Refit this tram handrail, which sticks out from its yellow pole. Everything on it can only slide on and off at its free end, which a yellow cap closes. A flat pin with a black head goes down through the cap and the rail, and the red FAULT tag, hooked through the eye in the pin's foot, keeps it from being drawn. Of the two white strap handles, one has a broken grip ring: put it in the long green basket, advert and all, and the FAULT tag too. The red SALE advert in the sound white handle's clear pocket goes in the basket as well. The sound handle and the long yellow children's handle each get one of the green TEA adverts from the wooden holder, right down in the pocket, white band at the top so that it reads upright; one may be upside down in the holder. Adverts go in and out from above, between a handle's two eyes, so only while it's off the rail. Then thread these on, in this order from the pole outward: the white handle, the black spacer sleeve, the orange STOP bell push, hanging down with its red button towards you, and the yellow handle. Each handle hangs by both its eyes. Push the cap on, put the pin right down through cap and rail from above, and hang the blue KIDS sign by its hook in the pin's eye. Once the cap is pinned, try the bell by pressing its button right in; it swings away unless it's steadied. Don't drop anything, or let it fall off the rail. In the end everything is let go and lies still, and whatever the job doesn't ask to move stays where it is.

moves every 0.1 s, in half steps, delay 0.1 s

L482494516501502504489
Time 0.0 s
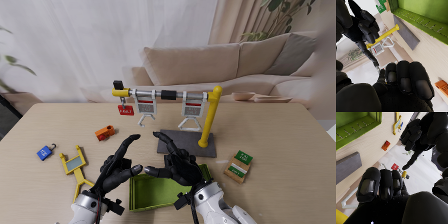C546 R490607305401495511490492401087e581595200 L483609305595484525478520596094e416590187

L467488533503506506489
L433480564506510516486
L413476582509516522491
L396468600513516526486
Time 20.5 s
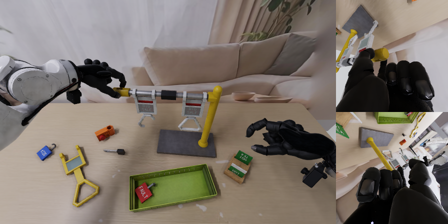C546 R558588308403526499501500400025e620558195 L460583355564577494510500600027e397566248

L483502502
L463502504
L428502507
L405500508
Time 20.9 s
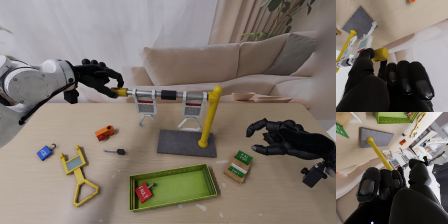C546 R558588308403526499501500400025e620558195 L454583356564577494510500599027e395565247

L408506506
L421508502
L460530474
L487554450503500497490
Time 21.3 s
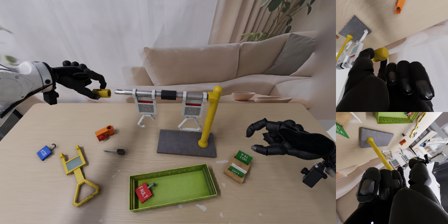C546 R558588308403526499501500400025e620558195 L439586355563577495509500600027e391564241

L513584423
L517598412
L521602405501500499490
L521602405
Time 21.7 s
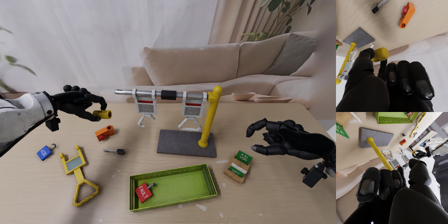C546 R558588308403526499501500400025e620558195 L442604340564577496509498600027e386566228

L521602405
L520602406500500500490
L521604405
L524606402
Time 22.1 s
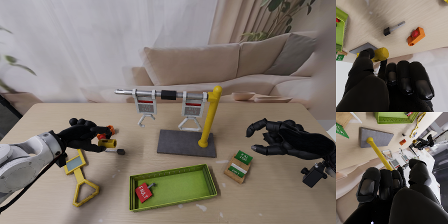C546 R558588308403526499501500400025e620558195 L446624322564577498508496600027e384567215

L519600417499500499490
L516594434
L506582465
L501570486e529538493
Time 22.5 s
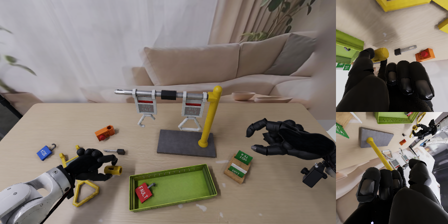C546 R558588308403526499501500400025e620558195 L449643309564577497508497600027e386570209

L499548499e526532498
L500534503
L498516504
L500502503
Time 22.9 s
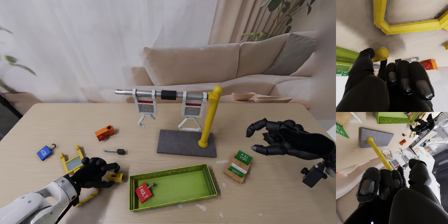C546 R558588308403526499501500400025e620558195 L449651309564577497508497600027e390575209

L500496503
L500496503
L500496503
L501496501
L501496501
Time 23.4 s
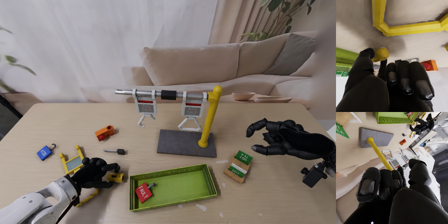C546 R558588308403526499501500400025e620558195 L449651309564577497508497600027e390575209

L500496503
hold
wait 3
L500498500501500499524
L500498500501500499524
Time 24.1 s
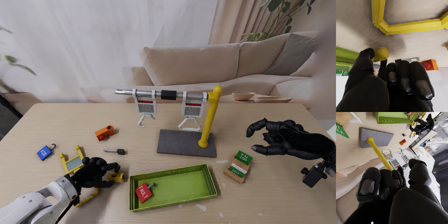C546 R558588308403526499501500400025e620558195 L449650309565576498508496600027e390575209

L499500499500500500517
L500498497
L500478500
L501456501
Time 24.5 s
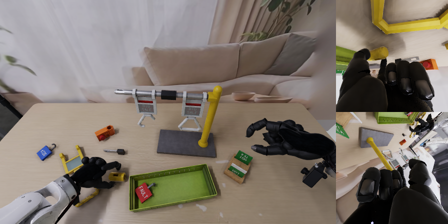C546 R558588308403526499501500400025e620558195 L449649309565576497509497600042e389575209

L505434526501500483500
L509424546499500469500
L511426574496500455500
L514432593494500443500
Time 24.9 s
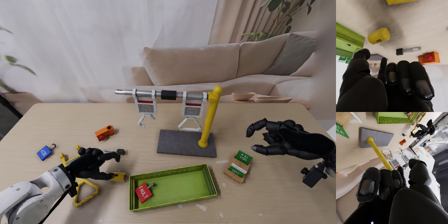C546 R558588308403526499501500400025e620558195 L451635316579561494509498600042e390575213

L514436601496500439496
L512432602496498439500
L514426601494498440500
L517420598494500443500
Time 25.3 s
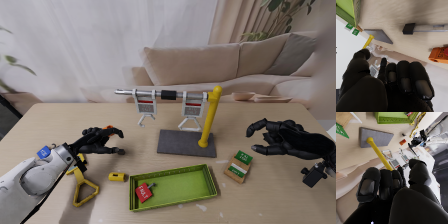C546 R558588308403526499501500400025e620558195 L455621334598520492508499600042e401582228

L517414590497500449500
L516412580496500455500
L513422564496500463500
L510430553497500470500
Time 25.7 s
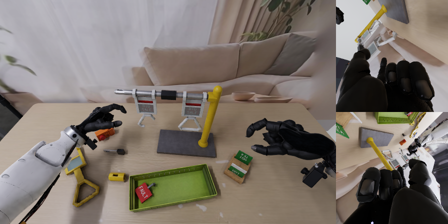C546 R558588308403526499501500400025e620558195 L458604350599486491509500600042e411582242

L508450539500500479496
L507464529499500484500
L504482516499500493500
L503494506
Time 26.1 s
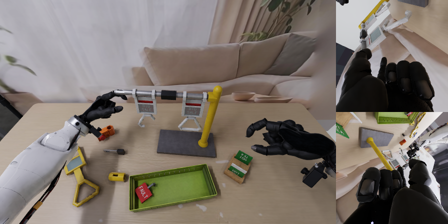C546 R558588308403526499501500400025e620558195 L459597355596474491509500600038e415581248

hold
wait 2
L520502498
L540502496
L556502493501500499500
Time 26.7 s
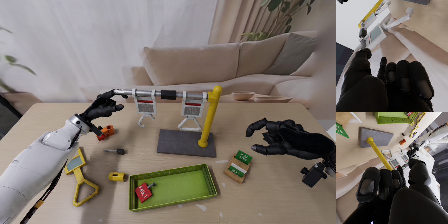C546 R558588308403526499501500400025e620558195 L462596356596475492509499600038e416582248

L560504491
L554504491
L547502492
L526502495499500499486
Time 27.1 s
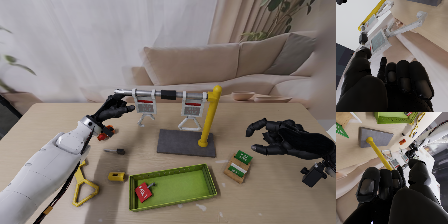C546 R558588308403526499501500400025e620558195 L472597354596474491508498600038e418584246

L510502499499502499486
L501502501500500500482
L503500500500500500488
L503498497500500500487
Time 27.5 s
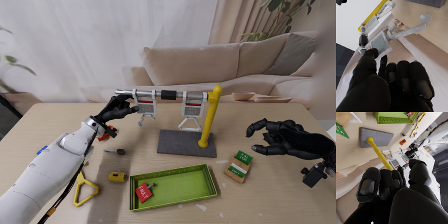C546 R558588308403526499501500400025e620558195 L473597354596474492508499600011e419585246

L503498497500500500493
L500498500500500500494
L500500500500500500494
hold
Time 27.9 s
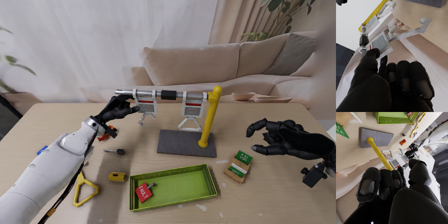C546 R558588308403526499501500400025e620558195 L474597354596474491509499600011e418584246

hold
L482498501
L463496501497500500494
L431496501489500502494
L408496500481500503494
L392496501476498503494
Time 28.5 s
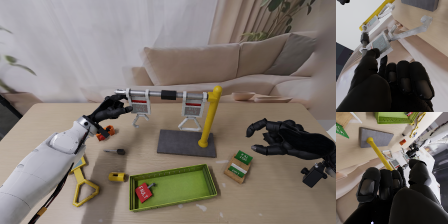C546 R558588308403526499501500400025e620558195 L462596354596474492510507599010e413582244

L390498501476498503494
L394498499476498503494
L398496501479498503494
L416496503486498502494
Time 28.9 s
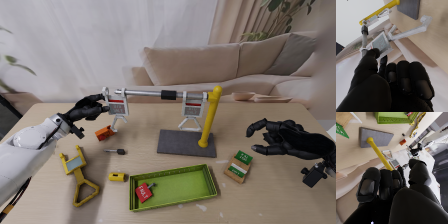C546 R558588308403526499501500400025e620558195 L442596353597475497510524597010e404578243

L429496505490498501494
L443500497491502511494
L450500489493504522494
L472504466491512541495
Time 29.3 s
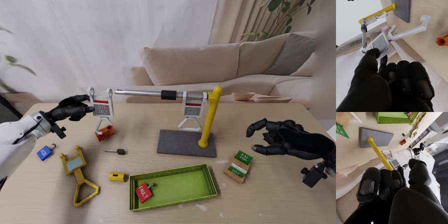C546 R558588308403526499501500400025e620558195 L430597352598482497509531595010e398573242

L497508446488518555495
L514508436486522562495
L523510433484522563495
L549512429486522562495
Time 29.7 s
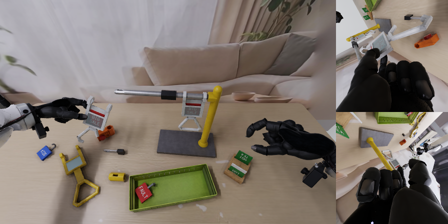C546 R558588308403526499501500400025e620558195 L431600341596523484505544590010e389565236

L571516427487522560495
L604520430488522552495
L620520436489520545495
L633518444491516535495
